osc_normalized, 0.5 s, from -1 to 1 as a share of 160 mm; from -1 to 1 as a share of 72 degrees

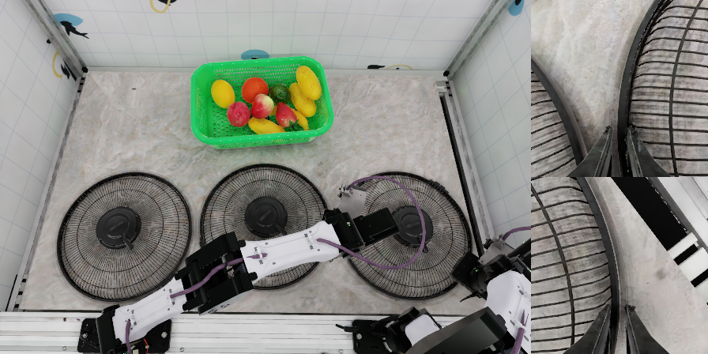R 135 -477 25, 22 -18 -96, -63 -77 0, 10. L 274 -193 21, 54 -12 -83, -25 -97 -2, 11. Camera -1 -5 857, 42 0 -91, 1 -100 0

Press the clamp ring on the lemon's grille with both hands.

[0.001, 0.001, 0.002, 0.000, 0.000, 0.000, 1.00, -0.007, 0.001, 0.000, 0.000, 0.007, 0.000, 1.00]
